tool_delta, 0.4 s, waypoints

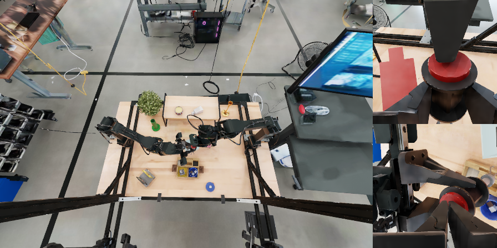R 42 757 217, -63 77 -10, 76 64 14, 0. L 35 798 214, 92 36 18, 19 1 -98, 25. Camera 1037, 0 91 42, 100 0 0

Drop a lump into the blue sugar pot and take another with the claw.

R506500497500499499500 L504494500501500499485
